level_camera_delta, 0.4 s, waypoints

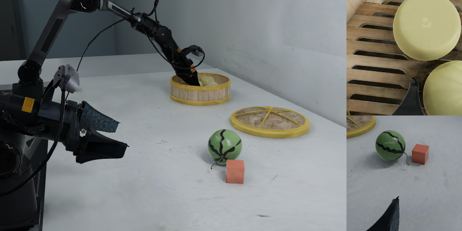R -102 230 546, 89 37 26, 27 3 -96, 100. L 76 310 1210, 53 84 14, 25 0 -97, 64. Camera 356, 0 33 94, 100 0 0

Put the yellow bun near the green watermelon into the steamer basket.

R500500500500500500500 L503503504500499498503
